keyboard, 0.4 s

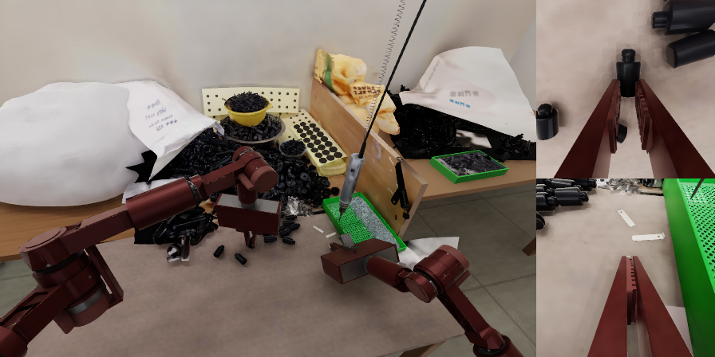R 193 624 442, -26 64 73, 94 -1 34, 0. L -49 612 455, 0 100 1, 98 0 -20, 11. Base. Camera 641, 0 64 77, 100 0 0

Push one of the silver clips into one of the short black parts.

R> a5 r14 s10 q1 z19 L> a4 r13 s2 z36
